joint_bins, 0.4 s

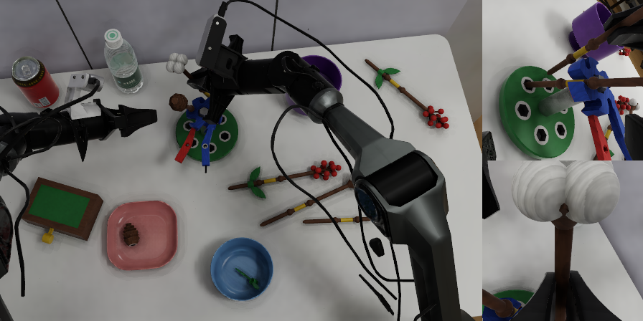R joints 23 130 -104 56 36 -86, 506 25 153, 38 70 -60, 91 -39 12, 7. L joints 3 128 -81 -78 63 71, 465 135 116, 26 -86 -44, -42 -51 75, 85. Camera 17 -1 1018, 35 -4 -94, -12 -99 0

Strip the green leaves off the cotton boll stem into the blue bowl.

130 125 138 139 123 119 0 128 128 128 128 128 128 204
